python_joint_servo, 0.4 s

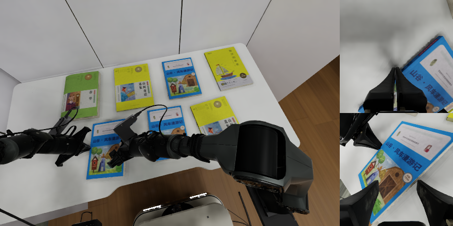R joints 58 125 -75 28 5 2, 250 159 57, 24 58 -77, 56 -74 -38, 70. L joints 13 112 -47 -31 30 1, 299 301 14, 8 -25 -96, 59 -77 25, 0. Camera 93 9 664, 39 -9 -92, -23 -97 0
right.servo_j([1.012, 2.189, -1.301, 0.489, 0.091, 0.034])
right.gripper.move(0.070)
left.servo_j([0.224, 1.961, -0.814, -0.534, 0.524, 0.018])
left.gripper.move(0.000)

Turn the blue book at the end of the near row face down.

right.servo_j([1.137, 2.223, -1.096, 0.424, -0.626, 0.277])
left.servo_j([0.214, 1.953, -0.799, -0.538, 0.550, 0.015])
